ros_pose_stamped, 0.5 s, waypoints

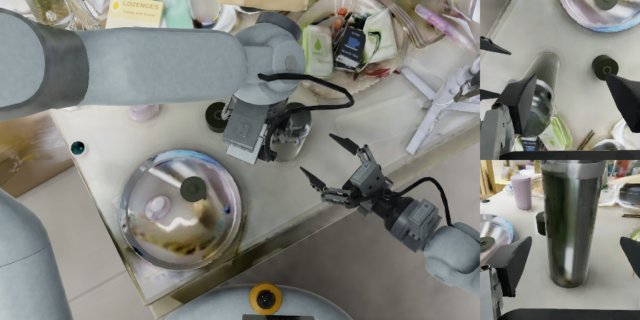R 399 -81 131, 62 74 -26, 77 -64 -1, 82. L 402 35 248, -4 1 -100, 34 94 0, 66. Camera 150 53 1243, 20 1 -98, 3 -100 0
right_pose: {position: {x: 0.3986, y: -0.0805, z: 0.1314}, orientation: {x: -0.720, y: -0.332, z: -0.550, w: 0.261}}
right_gripper: {position: 0.0816}
left_pose: {position: {x: 0.4021, y: 0.0352, z: 0.2477}, orientation: {x: -0.171, y: -0.985, z: -0.004, w: 0.022}}
left_gripper: {position: 0.0657}

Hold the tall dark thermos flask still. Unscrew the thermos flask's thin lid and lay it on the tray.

right_pose: {position: {x: 0.3985, y: -0.0806, z: 0.1314}, orientation: {x: -0.724, y: -0.330, z: -0.549, w: 0.256}}
right_gripper: {position: 0.0823}
left_pose: {position: {x: 0.4311, y: -0.0216, z: 0.2723}, orientation: {x: -0.225, y: -0.974, z: -0.002, w: 0.006}}
left_gripper: {position: 0.0663}
